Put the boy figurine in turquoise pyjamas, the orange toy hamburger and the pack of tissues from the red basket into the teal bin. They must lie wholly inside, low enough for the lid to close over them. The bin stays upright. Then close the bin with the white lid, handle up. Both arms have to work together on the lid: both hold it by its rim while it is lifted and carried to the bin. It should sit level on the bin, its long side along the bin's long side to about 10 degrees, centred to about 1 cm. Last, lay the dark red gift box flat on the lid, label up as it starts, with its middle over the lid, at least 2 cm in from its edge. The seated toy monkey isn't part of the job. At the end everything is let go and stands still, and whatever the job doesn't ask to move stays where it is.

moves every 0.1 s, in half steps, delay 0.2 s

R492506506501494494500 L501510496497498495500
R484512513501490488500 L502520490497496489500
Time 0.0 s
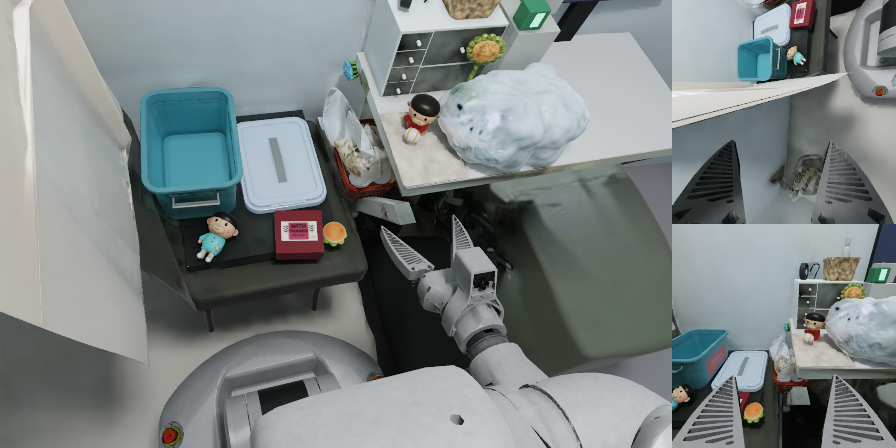C562 R561678347482541590598498520119e571626186 L419626286487583555521556420120e434577157

R482514520502486484500 L502520490497494489500e533468492
R481512524502486484500e550542523 L500512492498496491500e543458492
R483510525504486484500e551542525 L499516487496496493500
R488508522503488486500 L502514492498498493500
R488510522503490488500 L503510495498498493500e525470500
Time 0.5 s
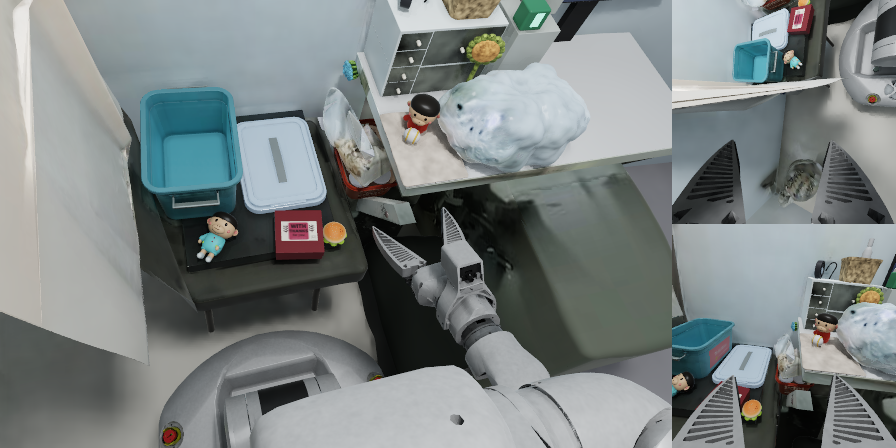C562 R557680351478542588594487530119e577632189 L419631284492585552528552419120e439573157

R486512523501490488500 L501508496e531462500
R483512525501490488500 L500510492497496495500
R485510525503490488500 L504510493498496493500
R483510525503490488500 L503510495498498493500
R487508517502494492500 L499506498e522472503
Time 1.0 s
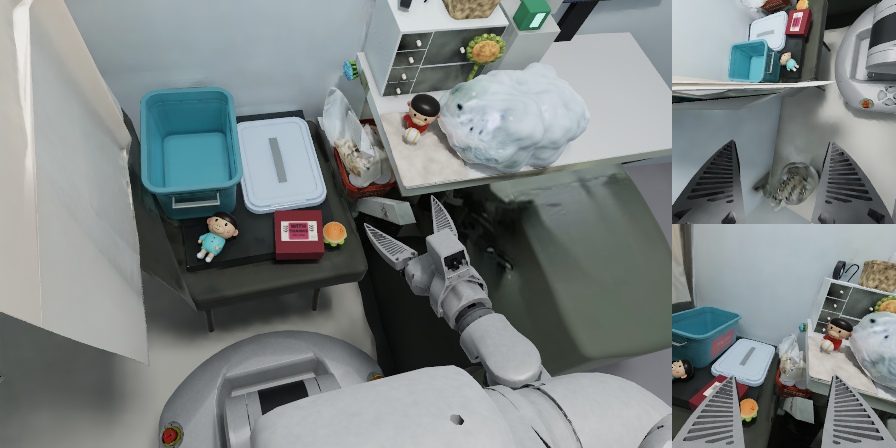C562 R553683356475543587590477537119e584641195 L420633283495586551531550419120e444568157

R485508519501494494500 L499506498e528466505
R486510521500494494500 L501508494499498498500
R483512525500492492500 L503508495497498495500
R483510527500492492500 L505508495497498495500
R483512527500492492500 L503508495499498496500e514482503
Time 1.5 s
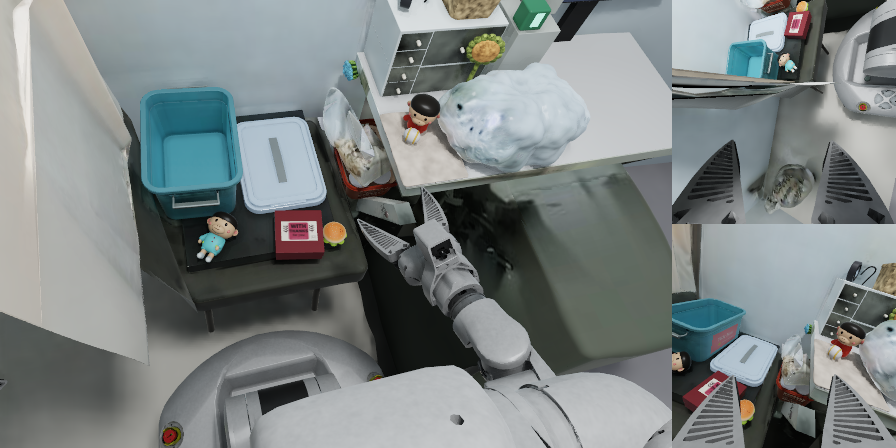C562 R551686361473544586586471542119e588647202 L420635282496586550534548419120e447563157

R483510527502492492500 L501508496499498496500e517480504
R481510524502492492500 L503508495499498496500
R487508517499496496500 L503504497
R489508518499496496500 L502504499499498496500
R486508521499496496500 L504506499e507484506
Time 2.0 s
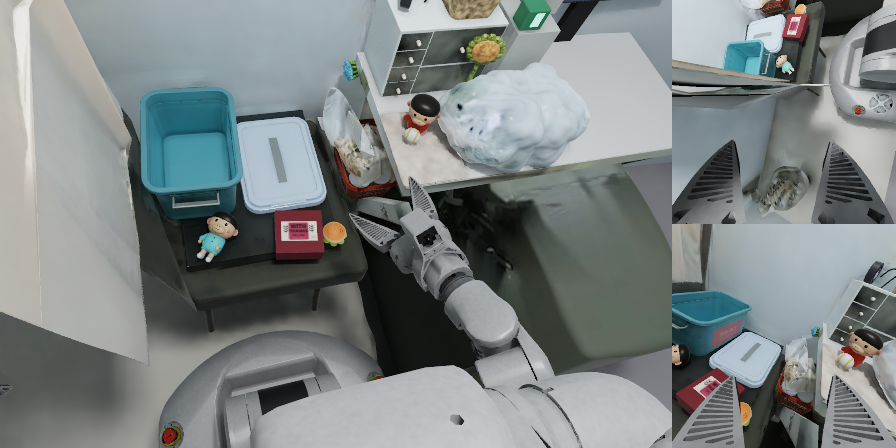C562 R547689366471546584582466547119e591654211 L420636281498587549536546419120e448561158

R485510525499494496500 L503506497499498496500e509482506
R485510527500494494500 L503506495
R487510528500496494500 L503506497499498496500
R485510527497496495500 L503506497
R487510528497496495500 L503506497499498496500
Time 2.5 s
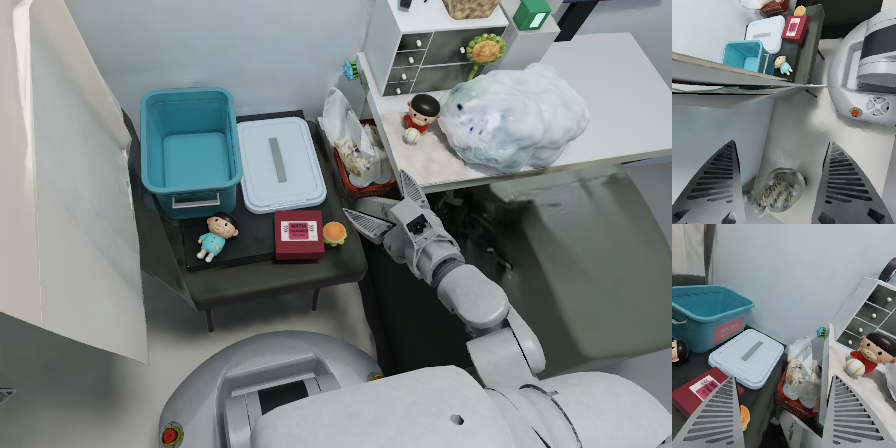C562 R544692371470548582579464550119e593659219 L421638280500588548538545419120e450559158

R490506522499496496500 L502504499e503488505
R490506522499498496500 L502504499499498496500
R488510524497498495500 L503504497
R487510528 L503506497499498496500
R488508530499498496500 L503506497
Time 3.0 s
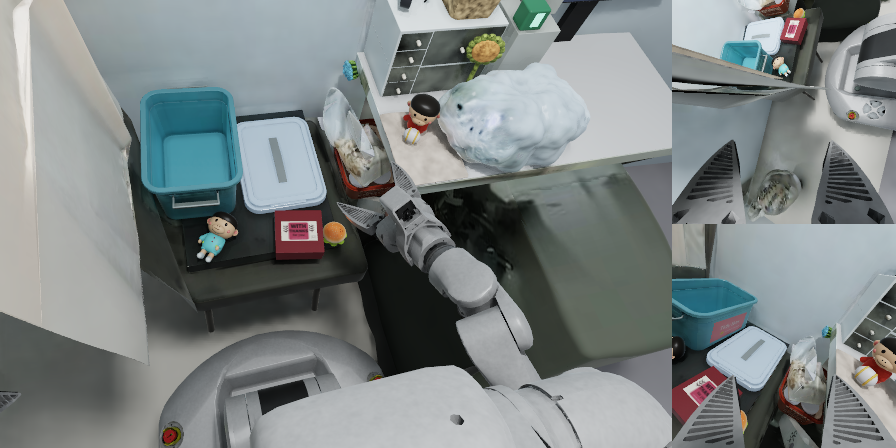C562 R541694377469552580576463553119e593664228 L421639280502588548541543419120e450558159

R489510528497498495500 L503506497499498496500
R488508530497498495500 L501506496
R488508530497498495500 L501506496499498496500
R492506523 L500504498
R494506523497500497500 L500504498
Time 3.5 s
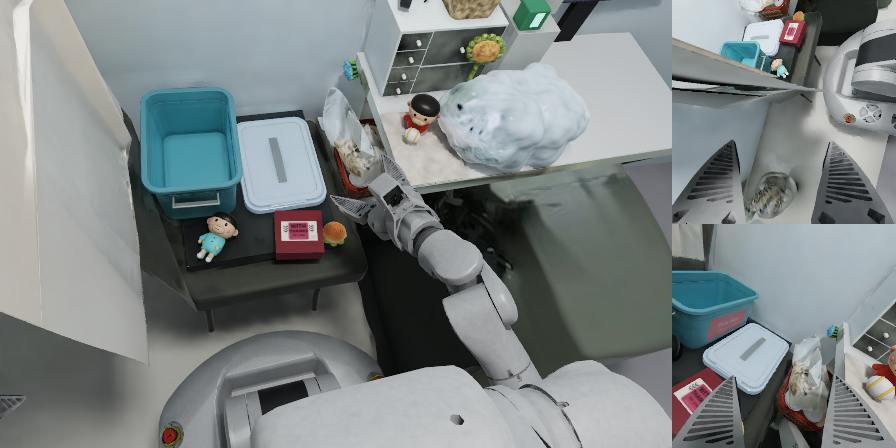C562 R538698383470555578574462556119e593667239 L422641279504588547543541420120e450557159

R492510525495500497500 L501506496499498498500
R492508531495500497500 L501506496499498496500
R492508531497502497500 L501506494
R490508531497502497500 L499506496499498498500
R492508531495502497500 L499506496499498498500
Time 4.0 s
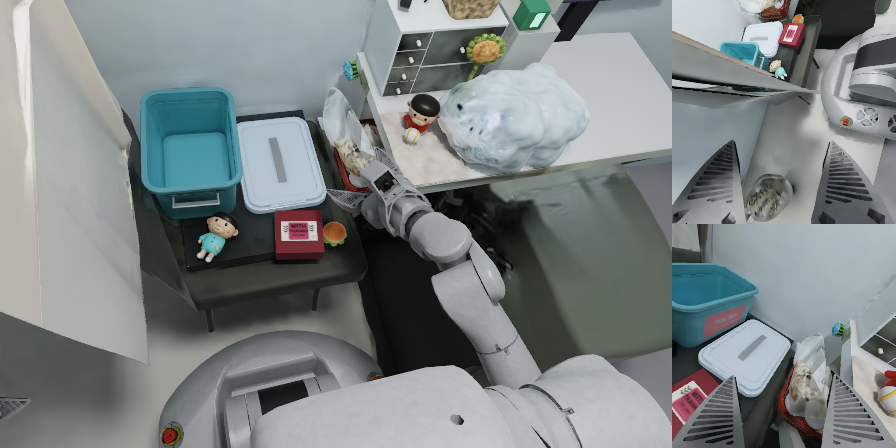C562 R536700388471559575573463557119e591670249 L423642278506588547545539420120e449557159

R492506531495502497500 L501506496
R494502525 L499504496499498498500
R496504526497502497500 L499506496
R496510526493504496500 L499508496497498497500
R494510532493506494500e467506547 L500508494
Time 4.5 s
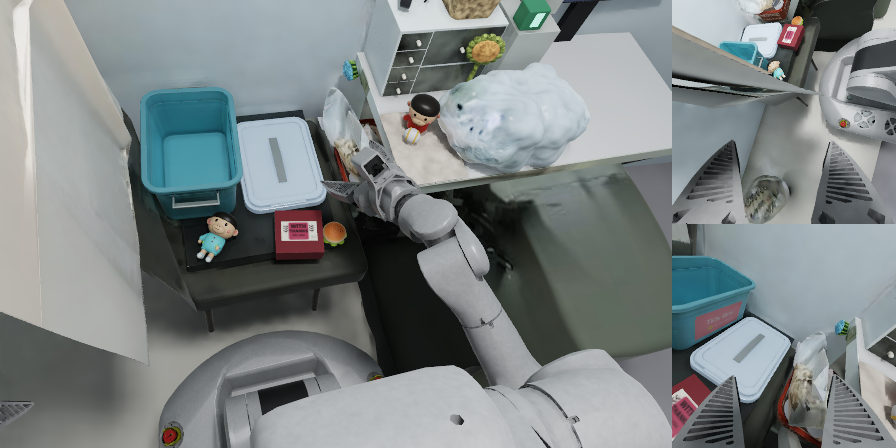C562 R533703394473563573573464558119e588671259 L423643277507588546547538420120e449557159

R494506532495506495500e464504544 L500506494499498496500
R488508530494506499500 L500506494
R492508531494506499500 L499504498499498498500
R492508531493506496500 L500504498
R495502519 L500504498
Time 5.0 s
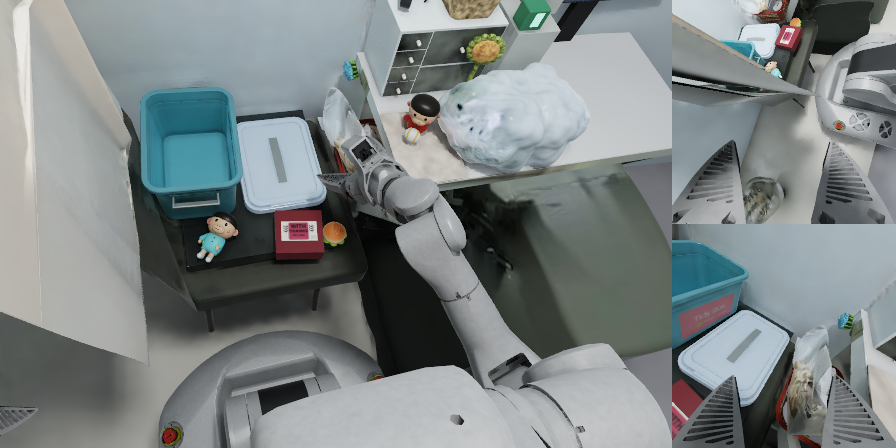C562 R532707400479568570575465556119e581672269 L423645276509589545549535420120e448557160

R497500522497508497500 L501506496499498496495
R498508522495510495500 L501508494499496496495
R497508526495512495500 L500508494499496496500
R485510517492510498500 L501510494
R482510514492508498500 L501508494497498497500
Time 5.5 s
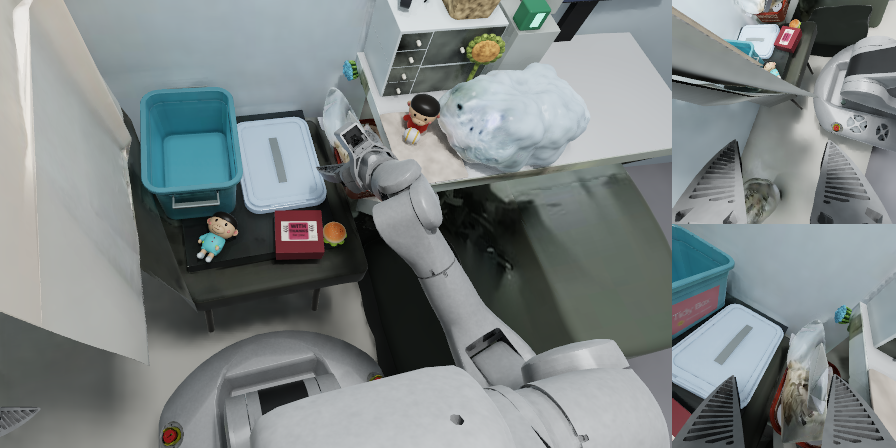C562 R533709406488572568577464552119e572671276 L424646275511589544551533421114e448556160

R485506511496506499500 L501506496
R491506510497510497500 L503508495497498495500
R501506511496516493500e413480503 L504510493498496493500
R492508506493516494500e406474503 L504512493498496493500
R488506507495514497500 L504510493497496495500
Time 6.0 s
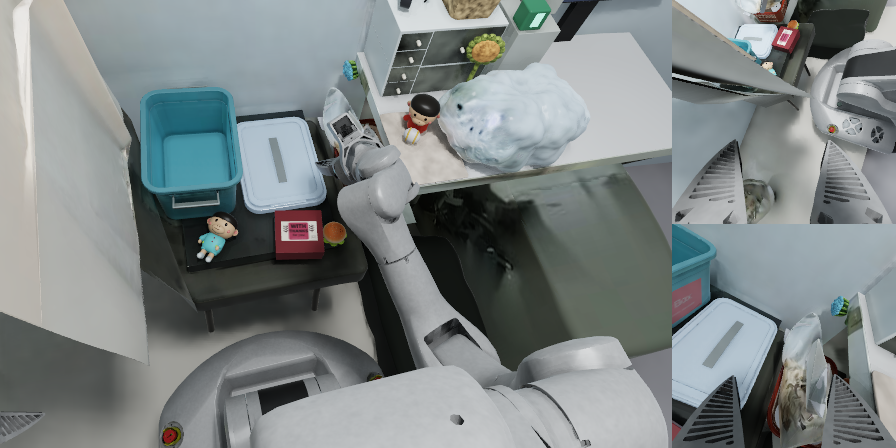C562 R533711409498575566580462546119e555669278 L425648274513589543553530421114e447556160

R493502504497512495500 L502508492499496496495e497508497
R505500503498512493500 L502508492499496496495e497510495
R504502501498510493500 L500508494
R504500501497510495500 L501508494499498498500
R506500501497508495500e452474500 L501508494
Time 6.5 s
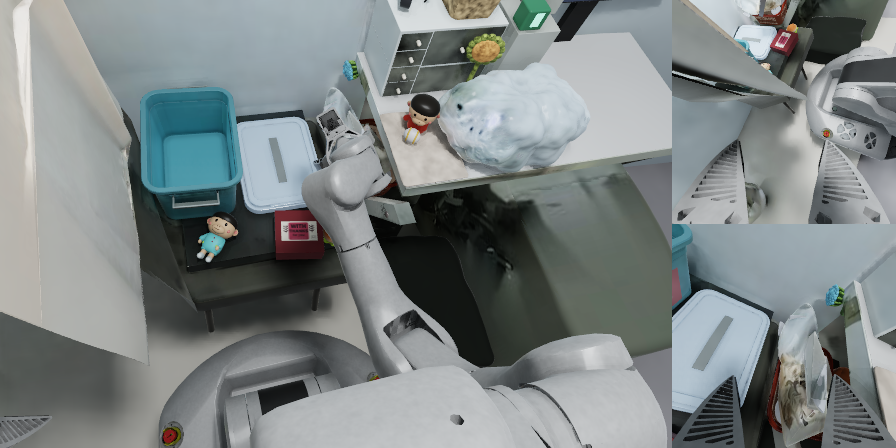C562 R533713409509577563583459539119e540664279 L426650272516589542556527422108e447557160

R504500501497508495500 L501506496499498498500
R494500499 L499504496
R501496502500504498500 L501504496499498498500
R504496501500504498500e474484497 L501506496
R502498499499504498500e472482497 L501506496497498497500
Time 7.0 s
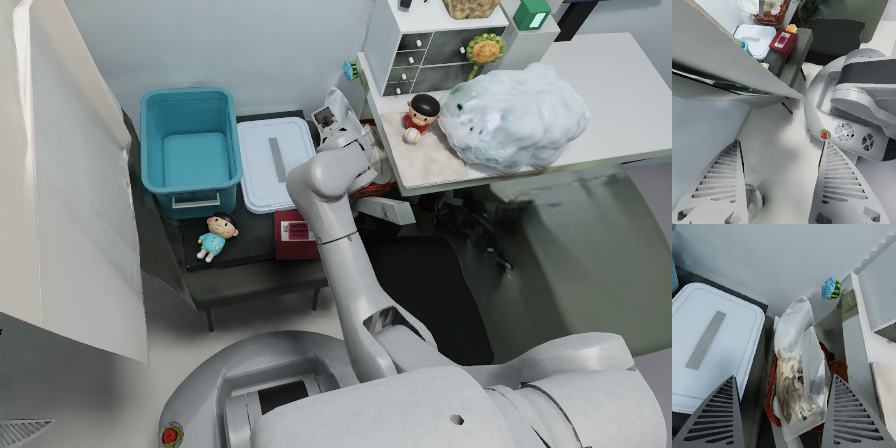C562 R534713409515578561583457535119e533660279 L427652272517589542557525422108e446557160

R495500497 L499506496
R498500500499502498500 L501504496499498498500
R502498500 L501504496
R502496500499504496500 L500504498499498498500
R502496499499504496500e480486499 L500504498
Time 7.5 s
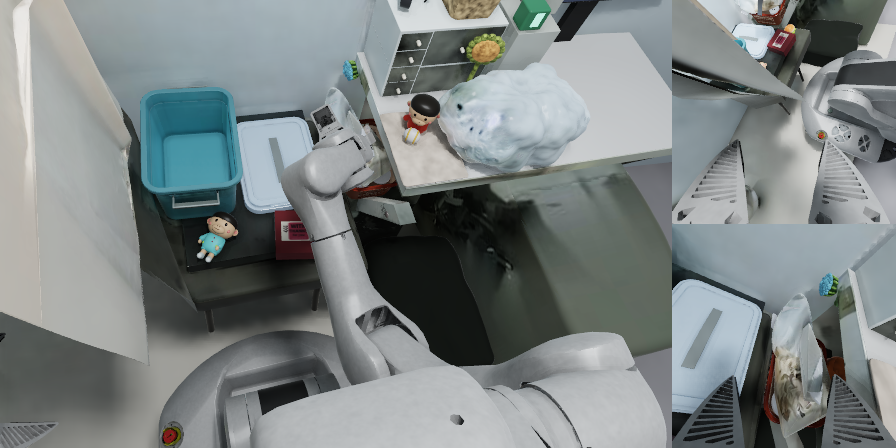C562 R535713409518578560583456534119e530658279 L427653271518590541559523422108e446557160

R502498499499504496500 L501504496499498498500
L501504496
R504498501500504498500 L499504496499496498500
R506498500
Le499508498
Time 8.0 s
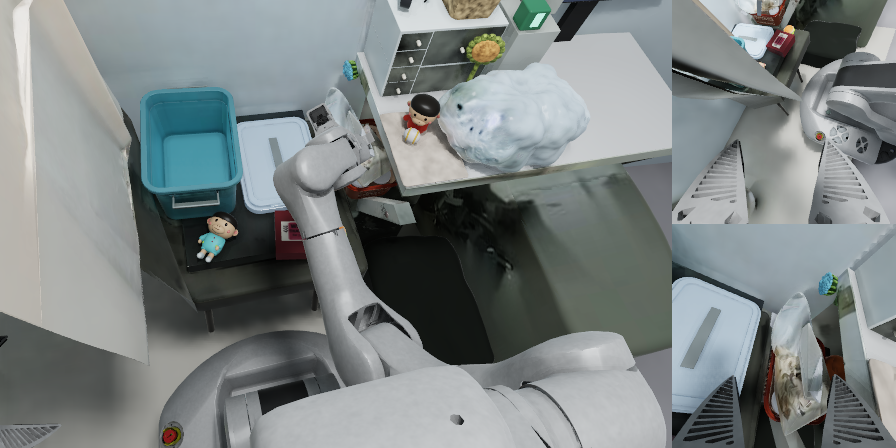C562 R535713409521578559583454532119e527656279 L428654270519590540560522423108e445557160

Le499508496
R504500499
R504500501
hold
hold
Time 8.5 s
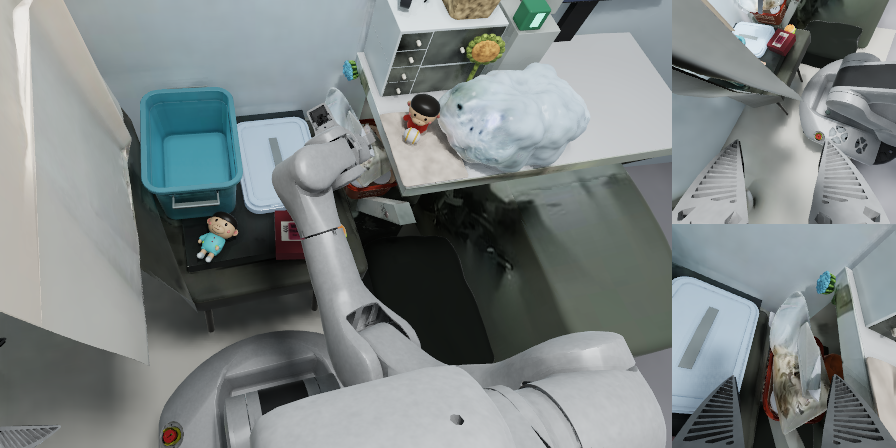C562 R536713408522578559583454531119e527656279 L427654270519590540560521423108e445557160

hold
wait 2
R510516511503504497500
R519532521508510494500
R520544526510512492500
R518550525511512490500
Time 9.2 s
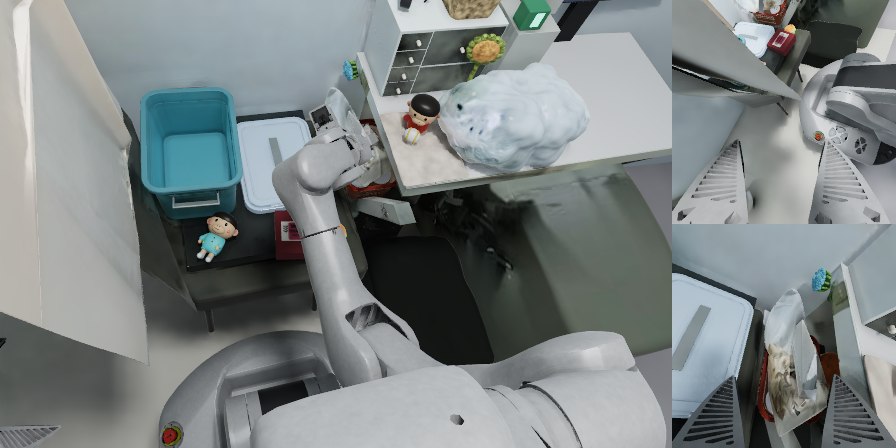C562 R539715411527575560583450526119e526655280 L427654270519590540561521423108e445557160

R523550524506510491500
R520540528506508493500
R513530530505504497500
R510526527
R508520527e522508526
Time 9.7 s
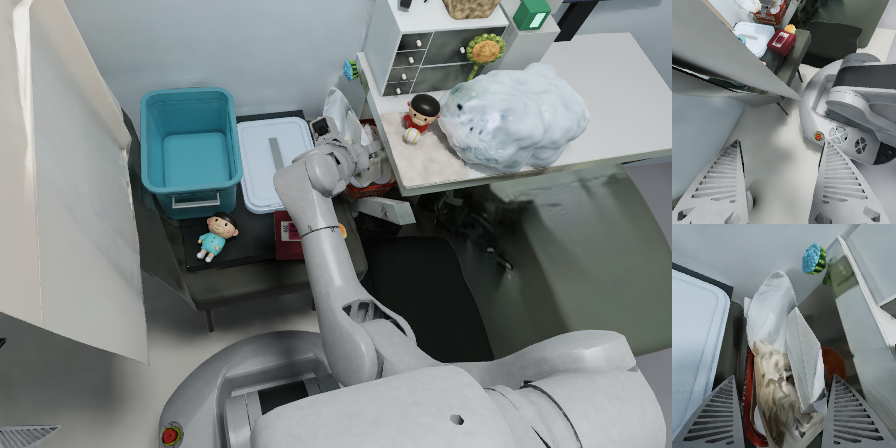C562 R545727417536570562581444515119e525653283 L427654270519590540561521423108e445557160

R504524524e528510528
R495512511497498503500
R482502499494498509500
R467498492493500513500
R463496491493500513500
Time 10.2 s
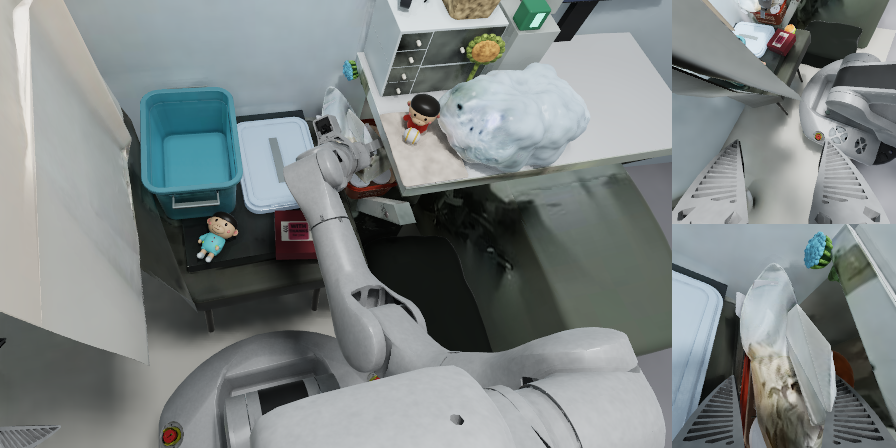C562 R545730421535571561583446516120e528654288 L427654270519590540561521423108e445557160

R461496490493498513500e506500510
R463496491493498513500e510502511
R478482482496500507500
R484466473
R489462468
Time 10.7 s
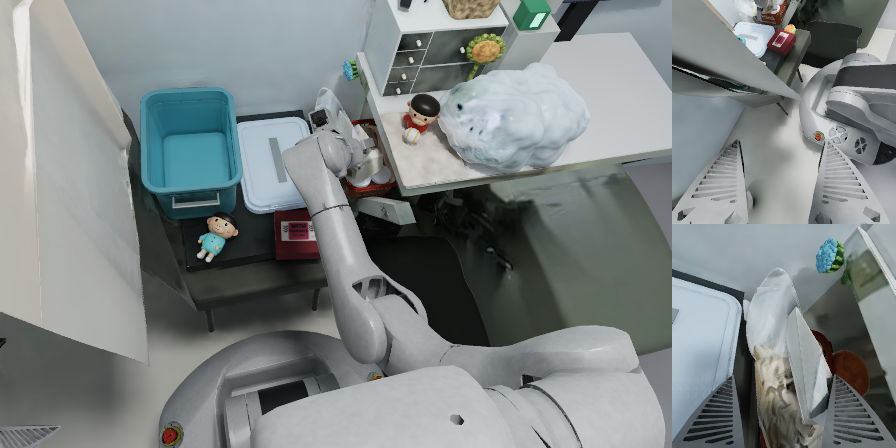C562 R538728419528577557587454518120e528653289 L427654270519590540561521423108e445557160

R498464468
R501480480
R491500487
R502506492
R503504495
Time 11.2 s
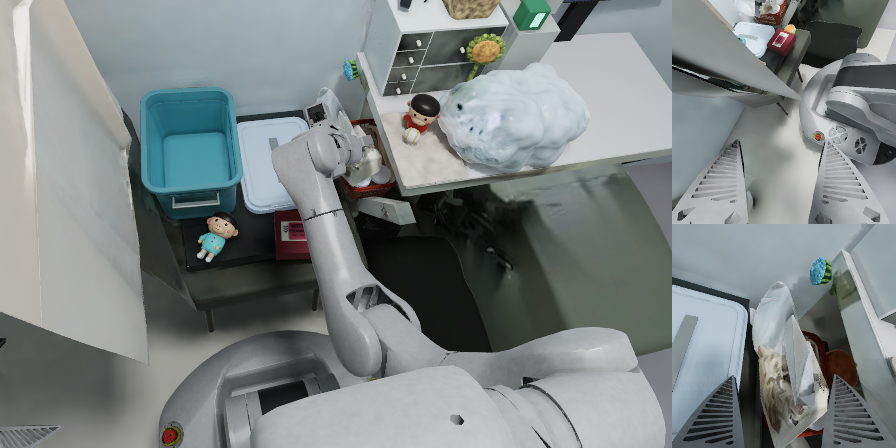C562 R536720414527577558587455519120e526653286 L427654270519590540561521423108e445557160

R503504495
R503502497
hold
hold
hold
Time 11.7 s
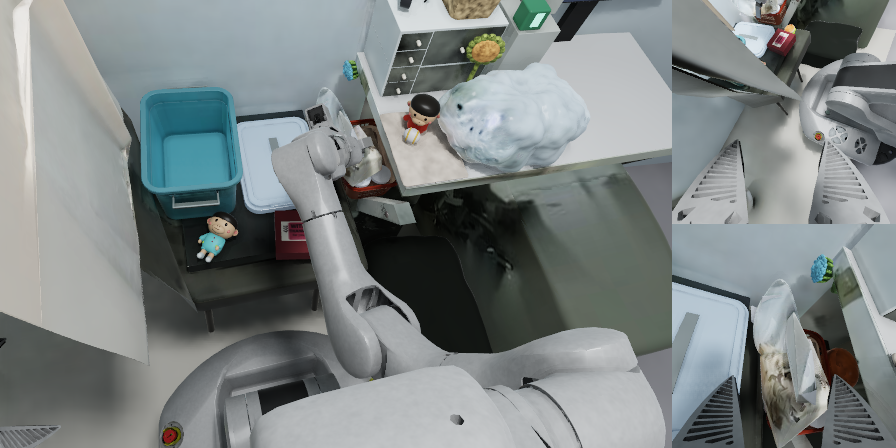C562 R536721413528577557587455519120e526653286 L427654270519590540561521423108e445557160

R515508512497502497500
R529516522495506497500
R521506524
R502506525
R500514523
R503514521500500500500
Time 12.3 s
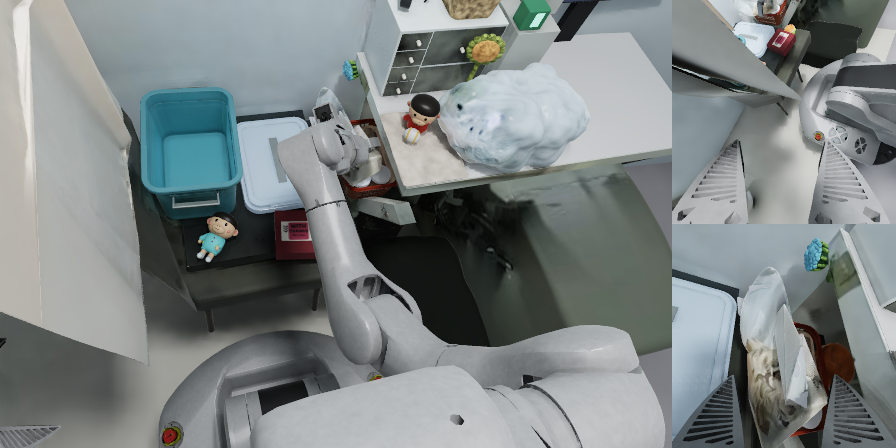C562 R541724416531578554587454517120e526651290 L427654270519590540561521423108e445557160

R500508516
R496504516
R495506513
R495506513
R495504513
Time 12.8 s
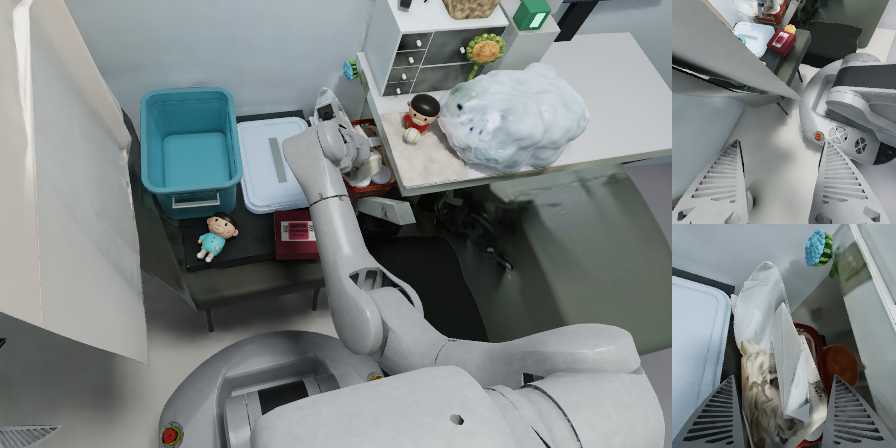C562 R543728419532578554587453517120e526650293 L427654270519590540561521423108e445557160

R495504511
R497504512
R497506512e512504511
R498500510502500500493e512504509
R500494508500500498493
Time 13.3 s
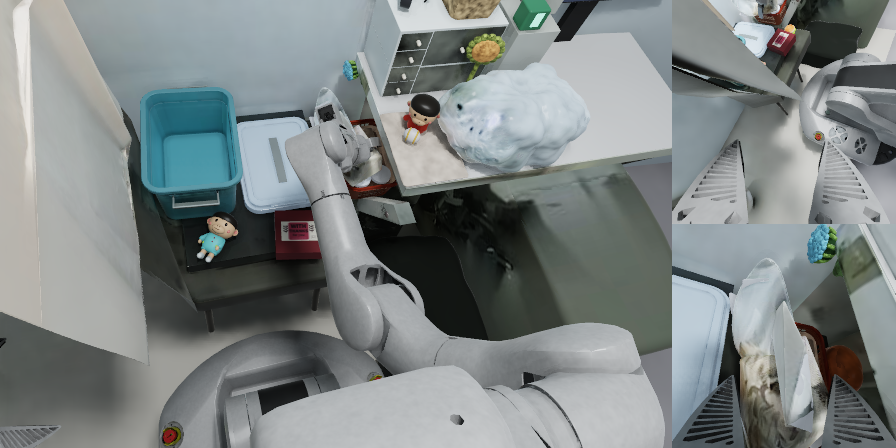C562 R543730420531579554587454517120e527650294 L427654270519590540561521423108e445557160

R495496505500500500486
R493496504501498502486
R493498504501498502486
R493500502500500500486
R494500500500500500486
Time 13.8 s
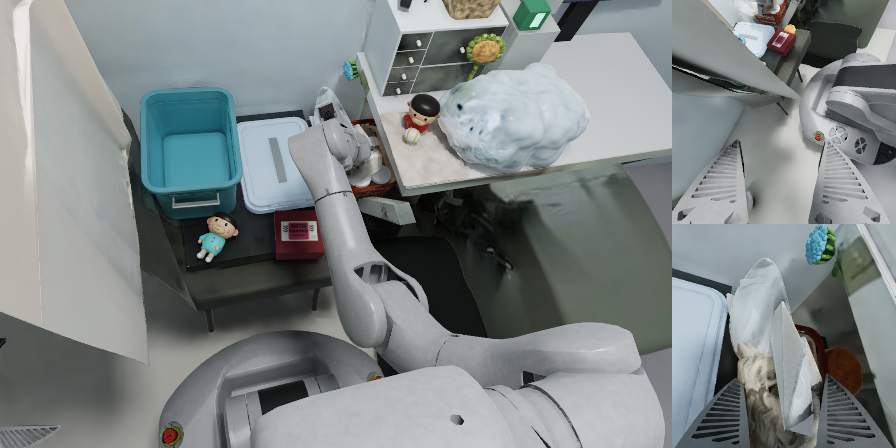C562 R544729421531578554587453517099e528650295 L427654270519590540561521423108e445557160

R495496503501500502486
R497498503500500502493
R500502500500500500493
R500500500500500500493
hold
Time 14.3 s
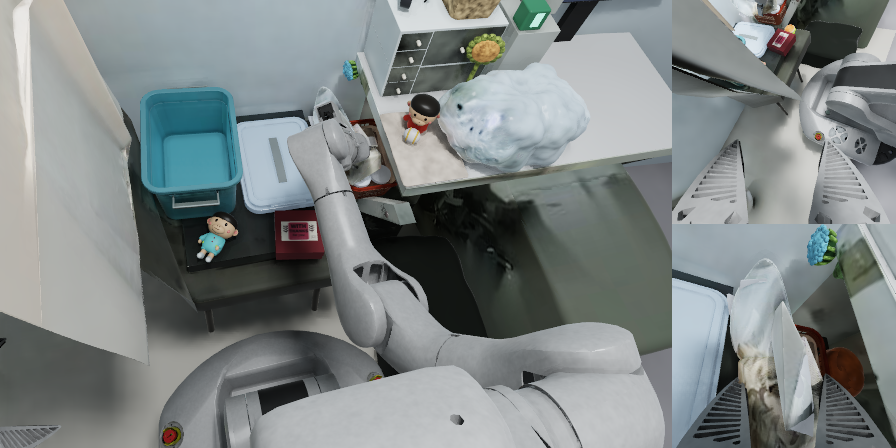C562 R543730421531578554587454517098e528650295 L427654270519590540561521423108e445557160

hold
hold
R491480496
R482462491
R459458508506486501490
R443462529511476505490
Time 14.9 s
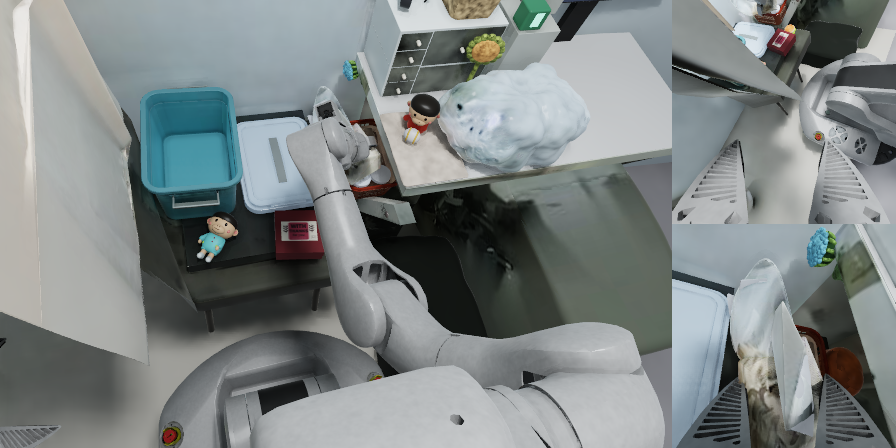C562 R541727420531579554587454517098e528651294 L427654270519590540561521423108e445557160

R467482525508480502490
R466480520508482500490
R449472522510476502490
R447472522508476502490
R440462518508474502490
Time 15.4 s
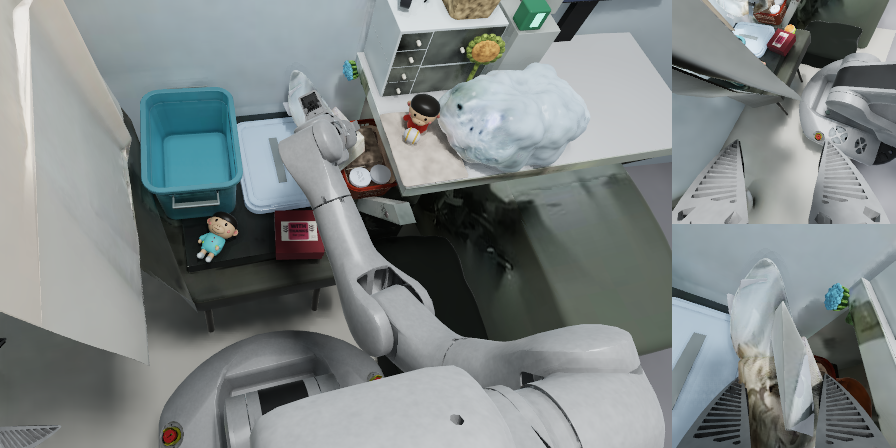C562 R526719426516575564584456531098e532655292 L427654270519590540561521423108e445557160

R416446516507468504490
R409436508505466505490
R412432504505466505490
R425440502503472503490
R438452499504478501490e501496511
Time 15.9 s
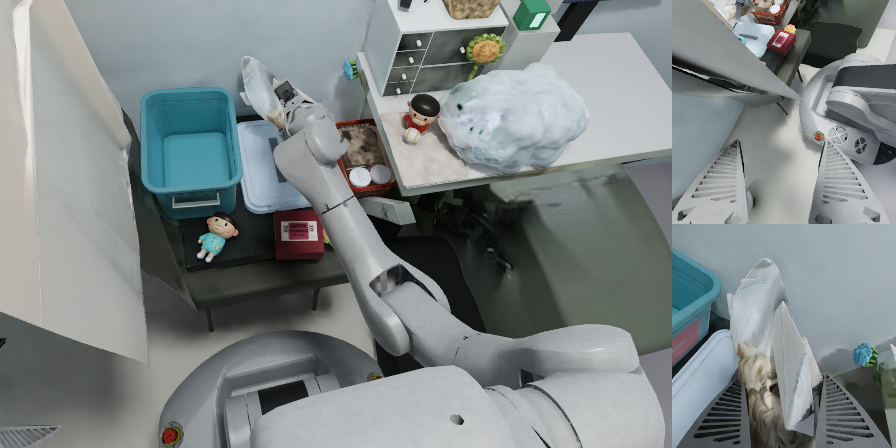C562 R505708427494573569574457551098e538658293 L427654270519590540561521423108e445557160

R447460497502482500490e492494506
R456468495502486500490
R464472497502488500490
R471476499502490499490
R475480500502490499490
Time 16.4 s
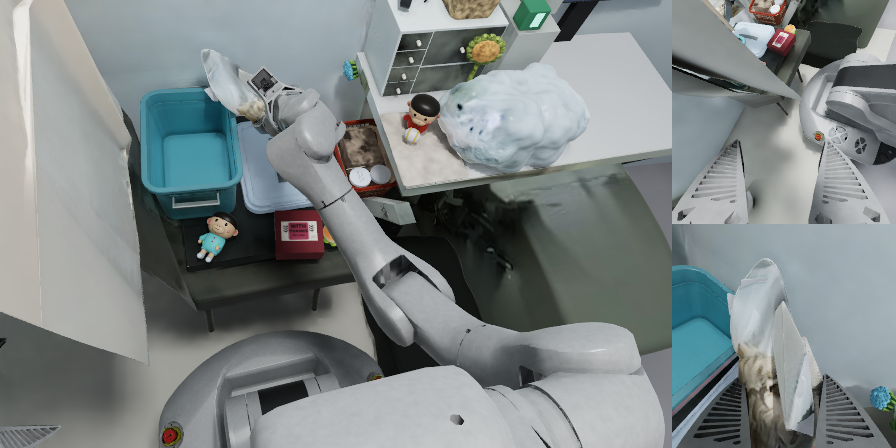C562 R492700425483572567566458562097e540658296 L427654270519590540561521423108e445557160

R481482501502492499490e485496492
R485484500502494499490e482496489
R483496494500494500490
R489500495
R492496498500496498490
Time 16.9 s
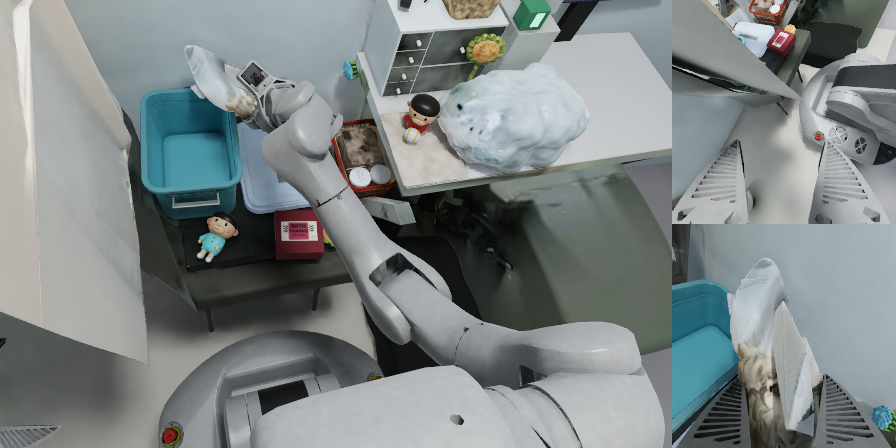C562 R487697425479572566562457566097e538657296 L427654270519590540561521423108e445557160

R490496498
R493492502502496499490e487496493
R493490502e486496490
R493500496
R499504498
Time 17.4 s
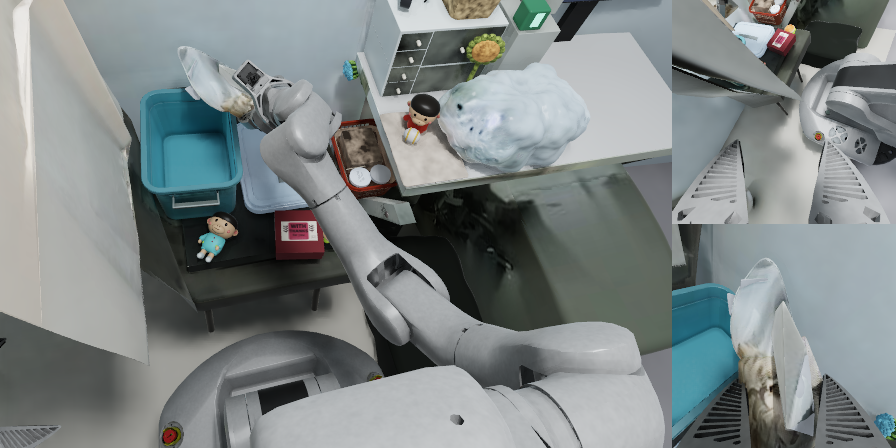C562 R485695424477571566560456567097e538657296 L427654270519590540561521423108e445557160

R502502500
R504502501
hold
hold
hold
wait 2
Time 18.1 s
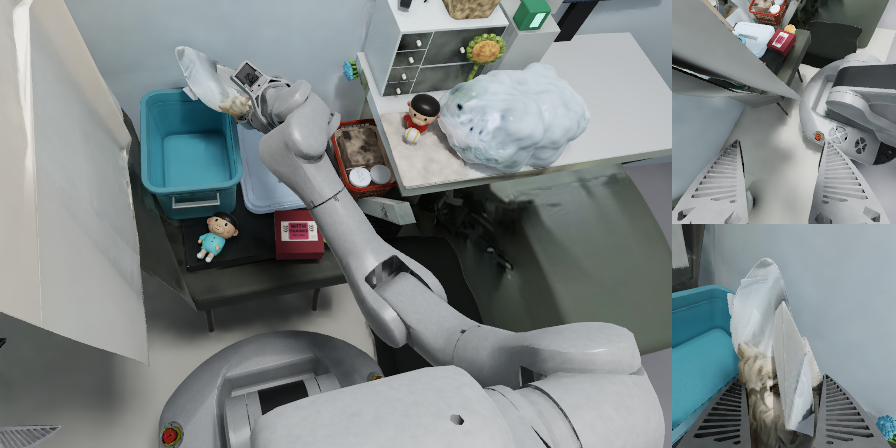C562 R484696424477571566560456567097e537656295 L427654270519590540561521423108e445557160

hold
R488500497500496498490 L502504499500500498495
R477500494500494498490 L505508495499498496495
R468496494502492499490 L505510495499498496500
R466492495502492499490 L504510493499496496500
R466492495503490497490 L501508494499496496500
R464492495503490497490 L499506496
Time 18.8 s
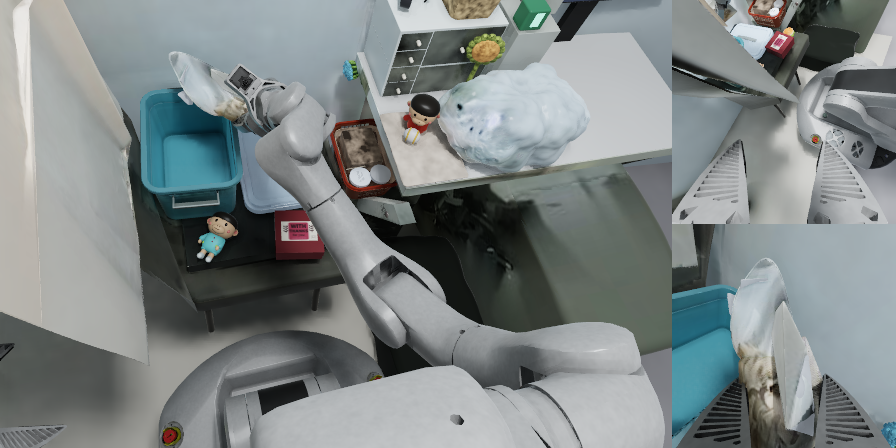C562 R481697423476572565556455570097e536656295 L429656269522589540563518424103e445558160

R464492495503490497490 L499506496498498500500
R464494495502490499490 L499506496498498500500
R463492493502490499490 L501508496499498498500
R461494492502490499490 L501508496499498496500
R461494492502490499490 L499506496
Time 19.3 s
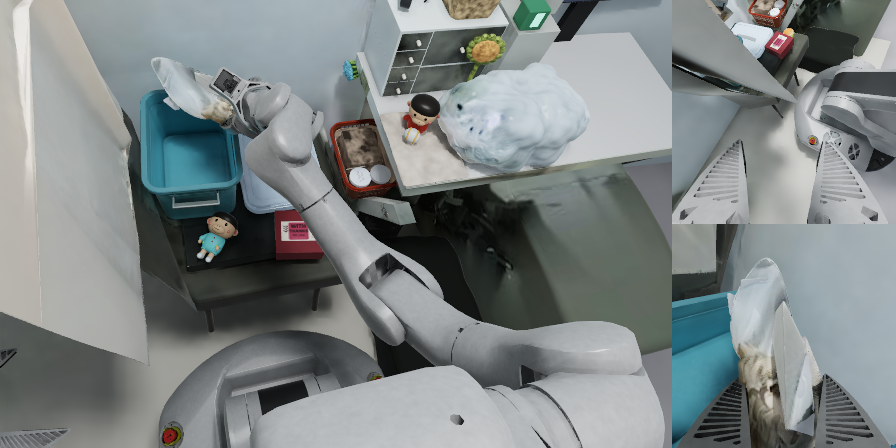C562 R474697421473571565549452573097e535655295 L430657268524589540564516425103e445558160

R468494494500492498490 L497504497498498500500
R468494494502492499490 L499504496498498500495
R465494493502490499490 L501506496499498498495
R461498490502488499490 L503506497
R463498491502490499490 L501506496499498498500
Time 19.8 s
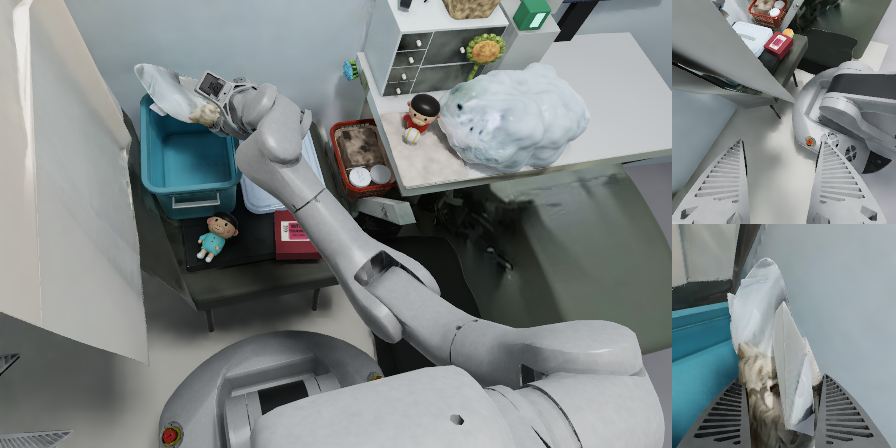C562 R467697420470571564543450575097e534655295 L431658267525589539565514426097e444558160

R463498491502490499490 L501506496
R461496492503490497490 L499506496499498498500
R463496493503488497490 L500508494497498497500
R465494493502490499490e506496516 L497506495
R468500494502490499490e509496515 L499506496499496498500e497508497
